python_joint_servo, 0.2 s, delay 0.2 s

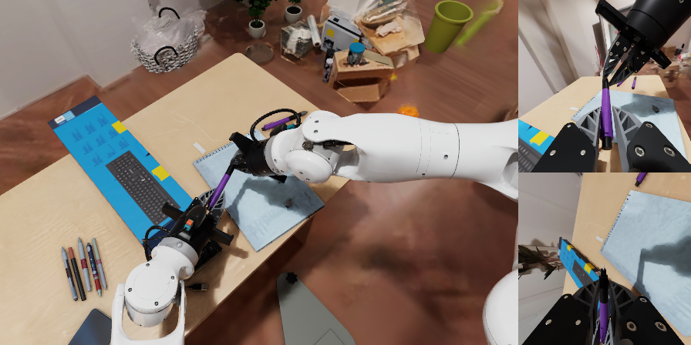R joints -37 -20 19 -111 161 -16 -37, 497 -208 145, 65 24 -73, -64 -36 -68, 13. L joints 75 -81 -56 -89 0 14 -31, 471 -144 131, 47 -84 -27, -88 -44 -18, 14. Camera 155 2 763, 40 -34 -85, -64 -77 0
right.servo_j([-0.654, -0.347, 0.330, -1.939, 2.806, -0.284, -0.643])
right.gripper.move(0.013)
left.servo_j([1.303, -1.407, -0.970, -1.545, 0.009, 0.248, -0.539])
left.gripper.move(0.014)

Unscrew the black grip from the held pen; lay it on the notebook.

right.servo_j([-1.065, -0.291, 0.370, -1.862, 2.684, -0.246, 0.268])
right.gripper.move(0.000)
left.servo_j([1.304, -1.407, -0.967, -1.548, 0.006, 0.248, -0.545])
left.gripper.move(0.000)
